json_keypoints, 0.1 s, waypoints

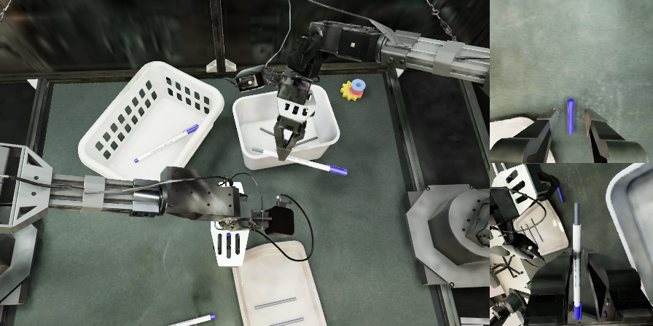R 139 -115 153, -51 27 -82, 77 -28 -58, 8. L 25 -5 29, 2 -1 -100, 100 -3 2, 26. Camera -154 -27 796, 40 -2 -92, -5 -100 1
{"right": {"points": [200.4, -146.9, 250.9, 128.2, -111.1, 160.9, 149.4, -118.8, 145.0]}, "left": {"points": [22.6, -3.1, 149.0, 48.2, -5.3, 29.5, 1.8, -3.9, 28.6]}}

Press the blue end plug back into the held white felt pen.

{"right": {"points": [199.8, -147.5, 250.5, 130.5, -112.3, 158.6, 145.8, -117.9, 147.0]}, "left": {"points": [23.1, 0.9, 135.0, 48.6, 0.8, 15.5, 1.9, 2.0, 14.6]}}
